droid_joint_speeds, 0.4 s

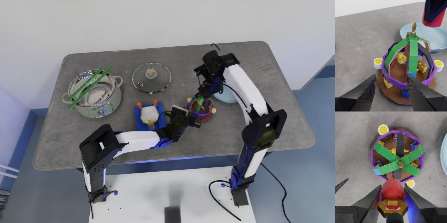R joints 16 102 103 -79 -2 -14, 358 -198 186, 14 8 -99, 49 -87 0, 26. L joints -63 109 62 24 -31 -12, 320 -111 130, 81 -45 -37, -48 -88 1, 38. Camera -118 -3 891, 50 -2 -87, -7 -100 -2

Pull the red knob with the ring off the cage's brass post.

[0.05, -0.31, -0.66, 0.33, -0.01, -0.02, 1.00, 0.14, -0.28, -0.21, -0.20, -0.03, -0.10, 0.57]
